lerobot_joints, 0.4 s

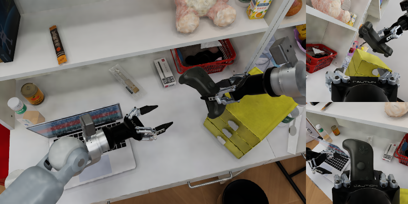R joints 87 31 -129 116 118 -30 -9, 478 -155 322, 40 56 -73, 60 -76 -25, 65. L joints 23 -33 36 -103 -79 8 29, 466 -23 251, 26 -96 -13, -87 -30 40, 90. Camera 175 73 922, 45 -10 -89, -21 -98 0
{"right_j1.pos": 86.6, "right_j2.pos": 30.7, "right_j3.pos": -128.6, "right_j4.pos": 115.9, "right_j5.pos": 118.5, "right_j6.pos": -29.7, "right_j7.pos": -8.9, "right_grip.pos": 64, "left_j1.pos": 23.1, "left_j2.pos": -33.4, "left_j3.pos": 35.8, "left_j4.pos": -103.1, "left_j5.pos": -79.1, "left_j6.pos": 7.8, "left_j7.pos": 29.4, "left_grip.pos": 89}

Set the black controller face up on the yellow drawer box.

{"right_j1.pos": 93.8, "right_j2.pos": 35.0, "right_j3.pos": -137.3, "right_j4.pos": 115.5, "right_j5.pos": 118.1, "right_j6.pos": -32.9, "right_j7.pos": -10.1, "right_grip.pos": 24, "left_j1.pos": 25.5, "left_j2.pos": -36.6, "left_j3.pos": 37.5, "left_j4.pos": -106.0, "left_j5.pos": -72.0, "left_j6.pos": 7.9, "left_j7.pos": 21.1, "left_grip.pos": 88}
